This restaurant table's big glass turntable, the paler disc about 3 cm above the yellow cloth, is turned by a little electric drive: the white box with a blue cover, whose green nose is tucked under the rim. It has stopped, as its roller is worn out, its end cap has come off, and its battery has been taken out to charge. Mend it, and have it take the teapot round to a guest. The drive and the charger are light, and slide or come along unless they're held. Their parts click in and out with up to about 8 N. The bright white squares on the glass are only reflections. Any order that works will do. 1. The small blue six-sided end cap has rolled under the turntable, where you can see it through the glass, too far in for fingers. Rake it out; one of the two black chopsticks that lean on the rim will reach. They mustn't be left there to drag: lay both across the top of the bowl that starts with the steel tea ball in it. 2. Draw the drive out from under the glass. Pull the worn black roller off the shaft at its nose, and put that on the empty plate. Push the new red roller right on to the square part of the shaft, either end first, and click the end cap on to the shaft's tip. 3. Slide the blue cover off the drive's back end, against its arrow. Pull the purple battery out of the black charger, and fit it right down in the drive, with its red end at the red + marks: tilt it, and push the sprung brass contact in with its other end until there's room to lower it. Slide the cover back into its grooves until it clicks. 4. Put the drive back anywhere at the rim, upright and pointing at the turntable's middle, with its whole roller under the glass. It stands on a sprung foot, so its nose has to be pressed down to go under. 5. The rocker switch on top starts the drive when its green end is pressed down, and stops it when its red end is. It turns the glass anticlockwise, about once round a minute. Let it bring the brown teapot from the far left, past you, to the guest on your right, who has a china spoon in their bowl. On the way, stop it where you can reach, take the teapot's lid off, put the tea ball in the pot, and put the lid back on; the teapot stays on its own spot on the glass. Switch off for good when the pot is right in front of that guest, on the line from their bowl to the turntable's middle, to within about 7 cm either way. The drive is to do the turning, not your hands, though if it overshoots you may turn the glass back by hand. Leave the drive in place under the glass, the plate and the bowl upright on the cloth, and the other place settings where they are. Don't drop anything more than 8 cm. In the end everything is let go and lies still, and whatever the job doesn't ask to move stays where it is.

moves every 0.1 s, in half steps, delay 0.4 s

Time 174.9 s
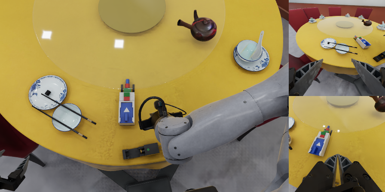C568 R509685309487584553597501523000e587604299 L405668272518560578598499478081e428604157

R466550497e454506497
R497546504e476492501
R503530510
R501516506
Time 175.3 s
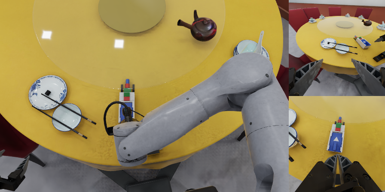C568 R484692302493590544599500515000e560610304 L405668272518560578598499478081e428604157

R502508500
R500504498
hold
hold
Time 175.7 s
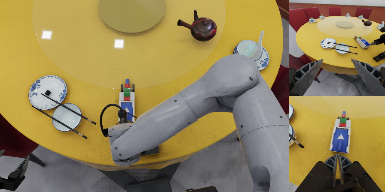C568 R484699303493590544599500515000e555610303 L405668272518560578598499478081e428604157

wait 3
R501502506
R502502514
R504502517
R504500515e495480505
R502498512e491474507
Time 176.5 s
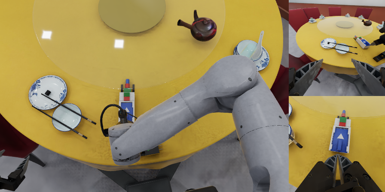C568 R484700303494590544599500515000e555611303 L405668272518560578598499478081e428604157

R500496516
R499498510
R499498504
R499498504
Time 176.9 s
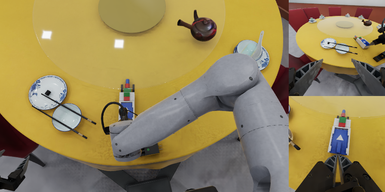C568 R484701305494590543599500515000e555609304 L405668272518560578598499478081e428604157

R499498504
R501498504
R501498504
R499498504
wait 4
R501494490
R501490482
R499460480
R497430479
R519424495503496505540e518426513
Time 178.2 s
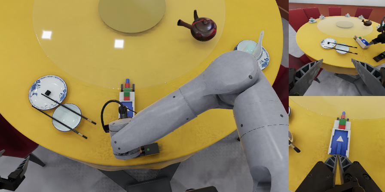C568 R484700307494590544599499515000e554607304 L405668272518560578598499478081e428604157

R545432509507494505540e541416512
R589448527514490502540
R613464532516486504540
R633476533516486504539
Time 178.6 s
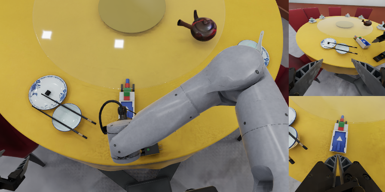C568 R485689303492590544599501516011e558600305 L405668272518560578598499478081e428604157

R635476533516488504524
R631478543514490504508
R626476554513490506500
R635474558515492506500
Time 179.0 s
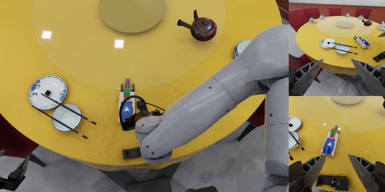C568 R504681309484583553596502527074e576587303 L405668272518560578598499478081e428604157

R644474553517494507500
R642472526517494508500
R634468507517494510500e558428365
R628462512518488515500e494378430
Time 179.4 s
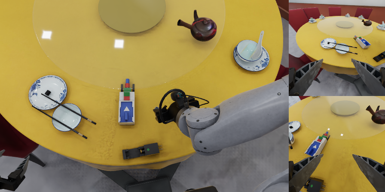C568 R529676319474576559592502539082e605578287 L405668272518560578598499478081e428604157

R654458528523482509500e468366457
R666460540524486501500e469396465
R648468539519490495500
R586484522510494497500
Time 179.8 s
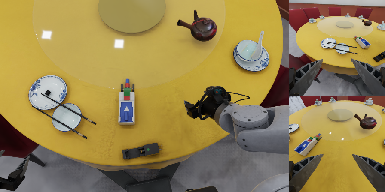C568 R548674322466570563590504544082e622573265 L405668272518560578598499478081e428604157

R551492513506498499500
R520498503
R508500501
hold
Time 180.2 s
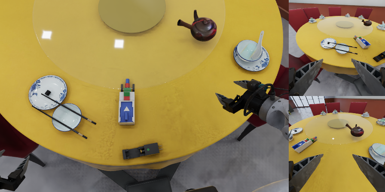C568 R576667329457559568584500554082e618557259 L405668272518560578598499478081e428604157

hold
hold
hold
hold
